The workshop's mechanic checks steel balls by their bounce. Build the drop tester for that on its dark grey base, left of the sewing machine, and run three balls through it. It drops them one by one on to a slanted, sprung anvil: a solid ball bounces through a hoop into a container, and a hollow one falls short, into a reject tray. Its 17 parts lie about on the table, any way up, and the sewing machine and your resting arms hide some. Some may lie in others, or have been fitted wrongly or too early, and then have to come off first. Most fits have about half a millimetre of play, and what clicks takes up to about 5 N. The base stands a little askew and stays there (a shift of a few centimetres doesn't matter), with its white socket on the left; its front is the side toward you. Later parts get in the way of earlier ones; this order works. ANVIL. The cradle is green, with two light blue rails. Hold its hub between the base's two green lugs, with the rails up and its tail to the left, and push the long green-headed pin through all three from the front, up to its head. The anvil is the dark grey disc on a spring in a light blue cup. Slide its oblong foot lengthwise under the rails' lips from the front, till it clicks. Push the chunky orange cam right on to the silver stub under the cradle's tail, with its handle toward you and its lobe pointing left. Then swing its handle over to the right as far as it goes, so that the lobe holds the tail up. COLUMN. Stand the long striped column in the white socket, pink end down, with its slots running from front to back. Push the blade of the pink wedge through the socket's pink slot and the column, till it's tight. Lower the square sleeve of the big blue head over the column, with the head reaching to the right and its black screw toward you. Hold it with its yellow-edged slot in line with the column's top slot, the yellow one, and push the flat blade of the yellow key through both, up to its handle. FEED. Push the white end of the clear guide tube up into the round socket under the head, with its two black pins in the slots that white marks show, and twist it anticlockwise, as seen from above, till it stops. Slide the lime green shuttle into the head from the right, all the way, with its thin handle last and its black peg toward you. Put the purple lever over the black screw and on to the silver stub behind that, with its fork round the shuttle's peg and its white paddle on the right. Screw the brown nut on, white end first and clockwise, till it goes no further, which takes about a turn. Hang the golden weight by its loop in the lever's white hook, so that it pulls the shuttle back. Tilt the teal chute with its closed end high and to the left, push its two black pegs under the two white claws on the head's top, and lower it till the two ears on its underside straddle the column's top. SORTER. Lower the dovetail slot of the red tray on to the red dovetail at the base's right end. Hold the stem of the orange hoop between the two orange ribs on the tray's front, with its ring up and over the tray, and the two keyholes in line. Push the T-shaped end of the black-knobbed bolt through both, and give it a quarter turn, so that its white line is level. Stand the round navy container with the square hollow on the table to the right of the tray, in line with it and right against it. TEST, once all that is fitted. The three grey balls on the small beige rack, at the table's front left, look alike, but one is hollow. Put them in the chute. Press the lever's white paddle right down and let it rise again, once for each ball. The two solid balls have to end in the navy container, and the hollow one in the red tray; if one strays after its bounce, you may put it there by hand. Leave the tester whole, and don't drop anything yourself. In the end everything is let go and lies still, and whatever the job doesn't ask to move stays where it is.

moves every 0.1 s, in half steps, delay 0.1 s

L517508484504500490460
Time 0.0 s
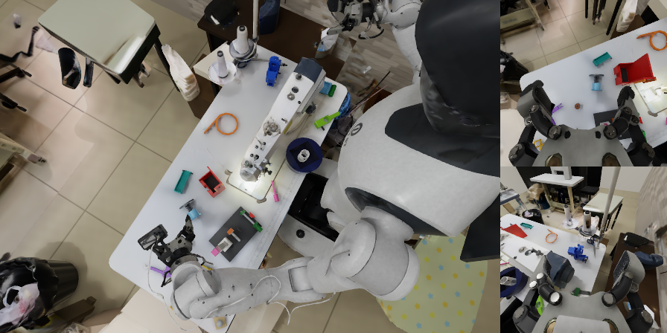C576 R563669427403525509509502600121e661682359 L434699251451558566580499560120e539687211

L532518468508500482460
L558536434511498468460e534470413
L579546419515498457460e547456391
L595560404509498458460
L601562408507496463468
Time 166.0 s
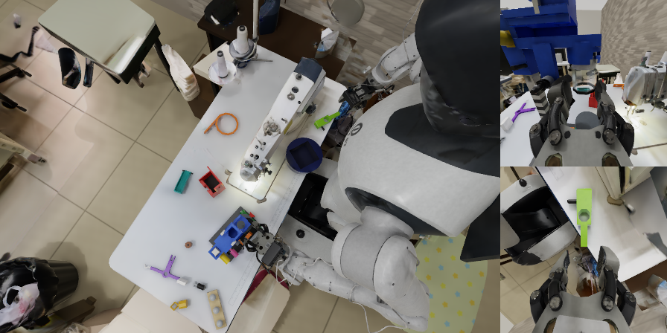C576 R602737376455586475453501588053e661610396 L491700252425466557560502580039e600671203

L501500502502468499490
L503500501502464499490
L503500501502466499490
L501500502502466499490
L501500502503464501490
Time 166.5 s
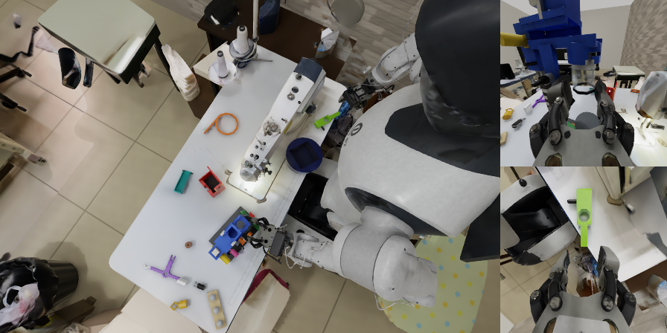C576 R602737376455586475453501588053e661610396 L490699252411466532533501594039e607671217

L499500503503464501490e503506529
L500500504502466499490e495508515
L500502506500468500490
Re500500500 L500500504501480502490e494510511
Re500500500 L500500504e487508479
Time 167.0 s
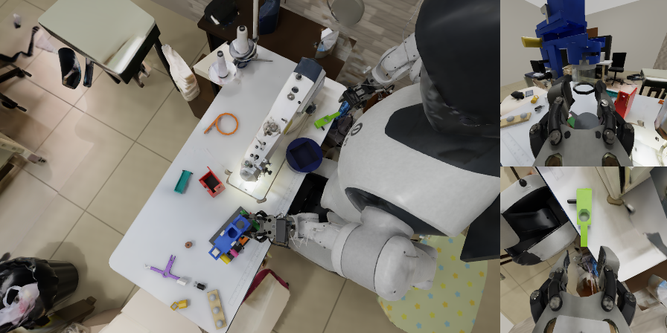C576 R602737376455586475453501588053e661610396 L490699252406466503503501600039e609672226

L500500504500488500490
Re500500500 L500502506500488500490e490508497
Re500500500 L500500504e487508479
Re500500500 L500500504e487506467
Re500500500 L500500504e486504471
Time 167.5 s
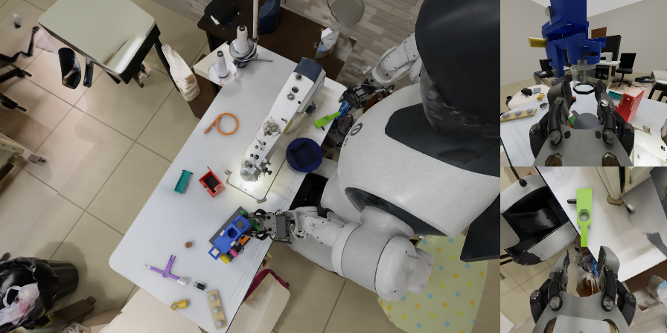C576 R602737376455586475453501588053e661610396 L490699251406465496496500600039e606674224

Re500500500 L500500504e486504471
L501500504500488500490
Re500500500 L501500502500486500490e488510503
Re500500500 L500500504502494499490e482510481
Re500500500 Le480508465
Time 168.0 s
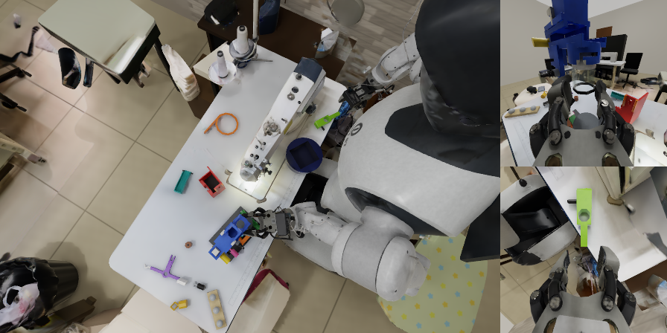C576 R602737376455586475453501588053e661610396 L490700252407466490490500599039e604676222

Re500500500 Le480506467
Re500500500 Le479506470
L500500500500486500490
Re500500500 L500500500500486500490e490512513
Re500500500 L501502502502494499490e484510493
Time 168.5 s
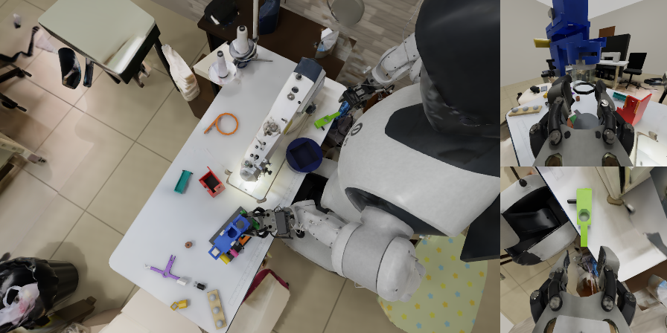C576 R602737376455586475453501588053e661610396 L490699252407465486485500599039e601678218

Re500500500 Le481506473
L501502502498494501490
Re500500500 L501502502498494501490e484510493
Re500500500 Le480508482
Re500500500 Le478506472
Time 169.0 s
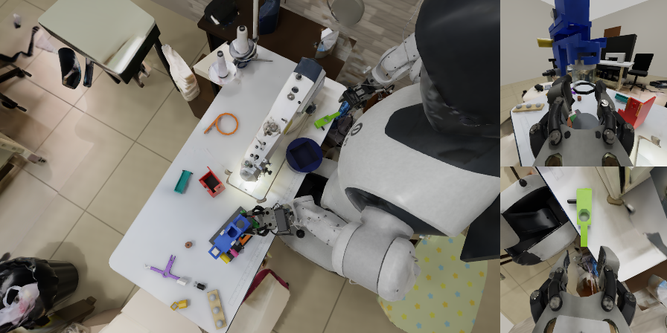C576 R602737376455586475453501588053e661610396 L490699252408465482481500598039e599679218

Re500500500 Le476506473
L501500502499492498490
L501502502499492498490
hold
hold
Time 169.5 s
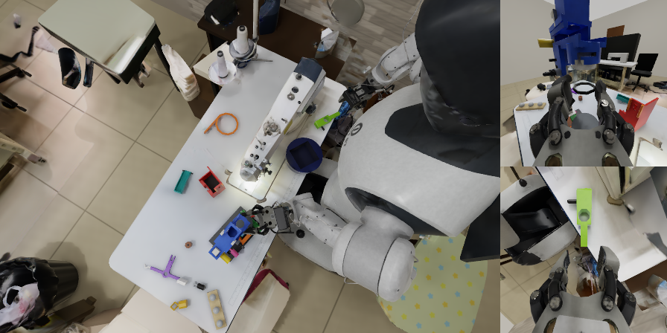C576 R602737376455586475453501588053e661610396 L490699252409465479478500597039e596681217

hold
hold
hold
hold
hold
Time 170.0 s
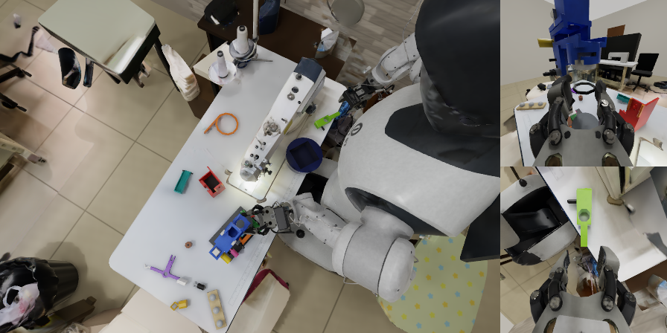C576 R602737376455586475453501588053e661610396 L490699252409466478477500597039e596681217

hold
hold
L499500498500500500518
L499500498500500500518
L500500500500500500515
hold
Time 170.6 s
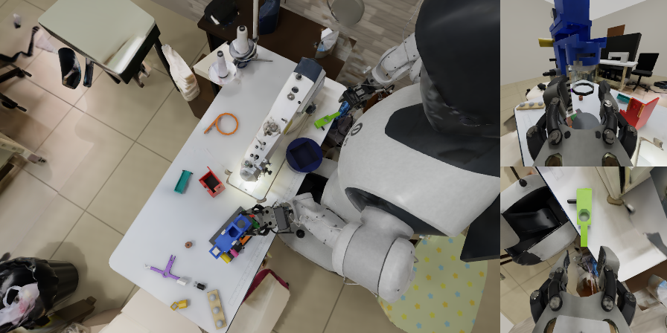C576 R602737376455586475453501588053e661610396 L490700252409466478477500597054e596681216

hold
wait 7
L509502501501512502500
L516506502501524502500
L523510497498532501500e520468458
L526510496498534501500e521466455
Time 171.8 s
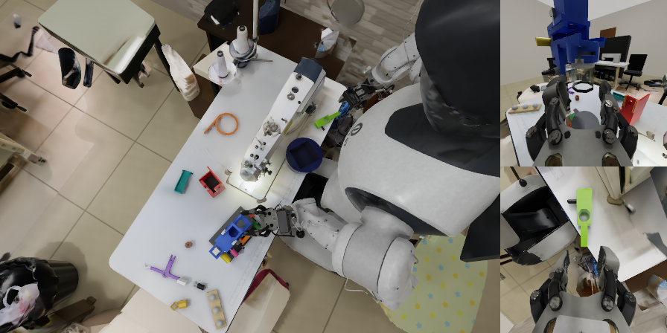C576 R602737376455586475453501588053e661610396 L492700253407464489489499599055e596678211

L526514485497534499500
L523510487498536501500
L519510484499538498500
L519510482499538496500
L508516467496538489500
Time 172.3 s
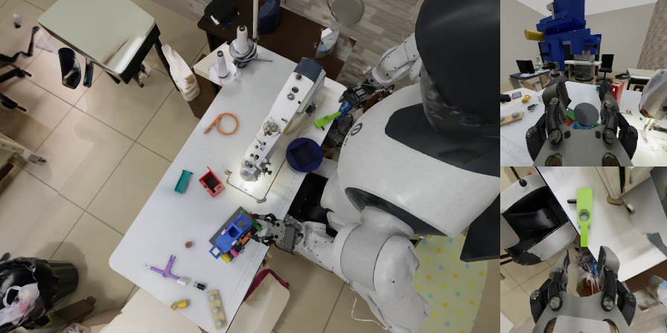C576 R602737376455586475453501588053e661610396 L498703251409465520522499598055e595669196

L497522456493536483500
L471534432488532466500e465424417
L449544415487528451500e456408416
L433540404482522445500
L426540407479520442500
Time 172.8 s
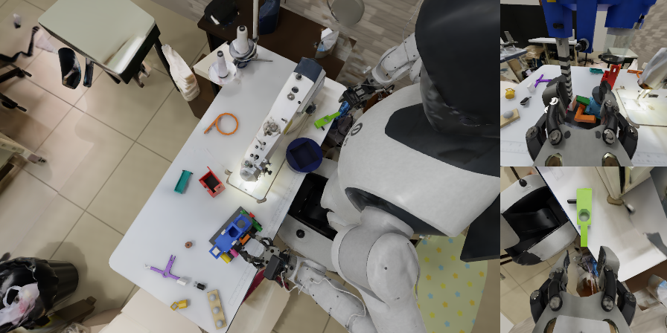C576 R602737376455586475453501588053e661610396 L493711237411488545546494589055e587655178

L417534417479516442500
L411530424476510441500
L405528435473504444500
L398528440471500445500e408458485
L393536444468496446500
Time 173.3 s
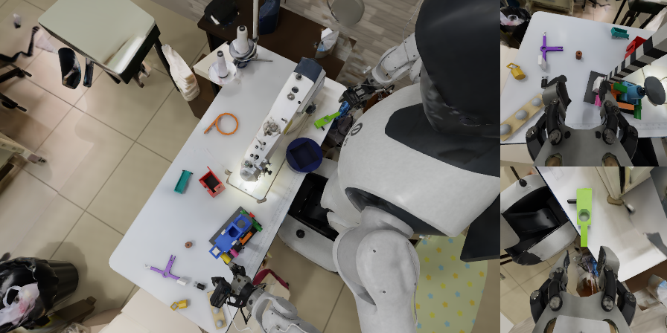C576 R602737376455586475453501588053e661610396 L472722216425545549547484587055e566632165

L389540443465494450500
L392540451464494452500
L394538456462494453500
L416528467464498458500
L435520472466500464500
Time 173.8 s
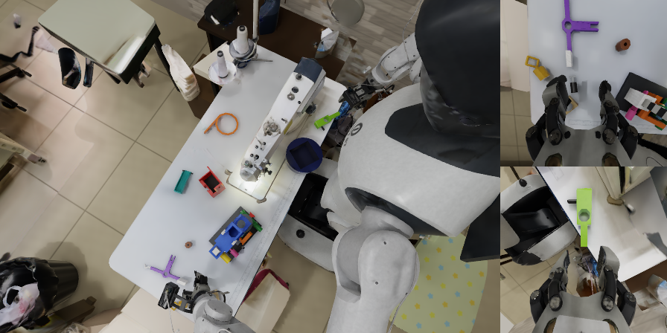C576 R602737376455586475453501588053e661610396 L445734201459589522534492594055e528625171

L460514480476500473500
L475510486484502481500
L493508488492500490500
L500506494e497506503
L505504496
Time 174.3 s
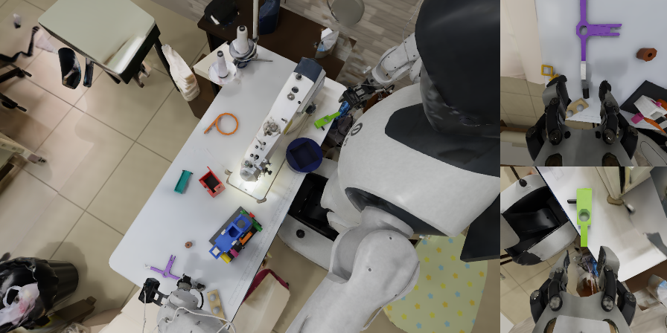C576 R602737376455586475453501588053e661610396 L437737198476597508533500594055e508620185

L504502499
hold
hold
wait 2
R491522495500500500483
R483542490500500500483
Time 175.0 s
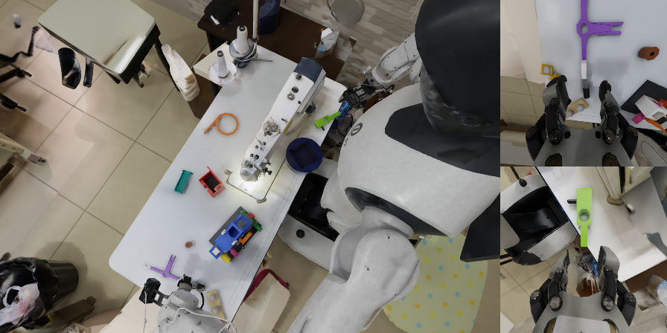C576 R601738377455586475453501588050e661612397 L437737198476597508533500594055e508620184

R479548485498500501489
R481544486
R484538487
R485532489
R491518493
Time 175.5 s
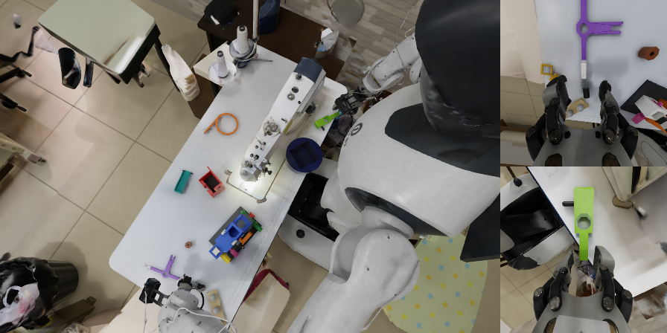C576 R597748374455586475453501588037e658622401 L437737198476597508533500594055e508620184

R497506497
hold
hold
R500502500500500500463
R500502500500500500463
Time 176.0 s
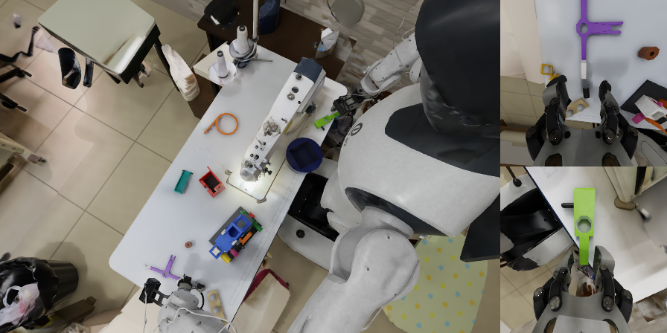C576 R596749373455585475453501588030e657624401 L437737198476597508533500594055e508620184

R500502500500500500476
R500500500500500500484
R500500500500500500484
R500500500500500500484
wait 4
R499478498
R499454498
R483434479496488500490
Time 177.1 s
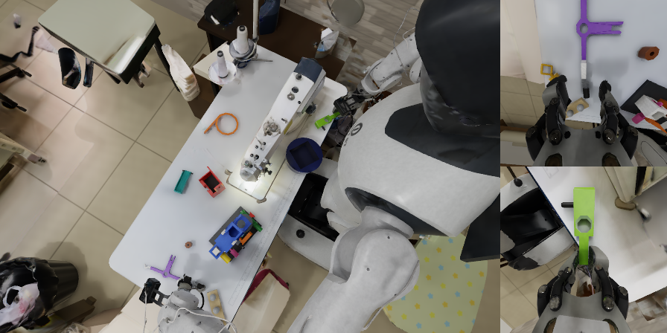C576 R596748373455586475453501588017e658623401 L437737198476597508533500594055e508620184

R469428461492478501490
R446420435486464501490
R438420419482456499490
R425414416473454491490
R425414416465454484490
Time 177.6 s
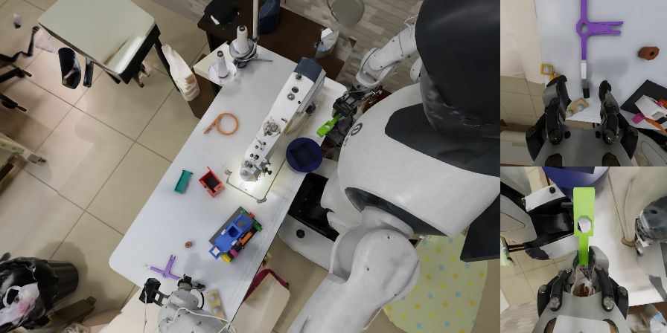C576 R589729358470583452432517571017e658620400 L437737198476597508533500594055e508620184

R415412422473462485490
R412414425479472485490
R414412420487480488490
R414414420494486491490
R418416419500490496490e387596502
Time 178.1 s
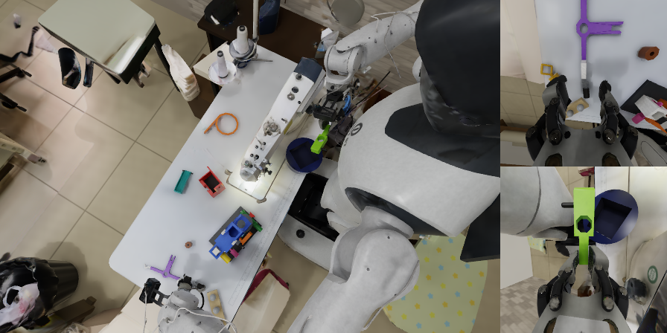C576 R570709337499573432423543547017e641642406 L437737198476597508533500594055e508620184

R417416417504492499490e370586494
R415420411507498501490
R414426414512498504490
R415432411518500508490
R412436410522502511490e322472459
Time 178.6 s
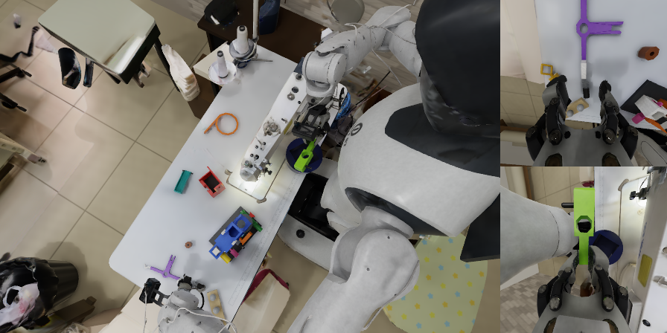C576 R550691316503578438424542550017e607658403 L437737198476597508533500594055e508620184

R413440406525502514490e325440445
R410446411531504518490
R413448408533504519490
R413450408533504519490
R422458419531504518490e400384400
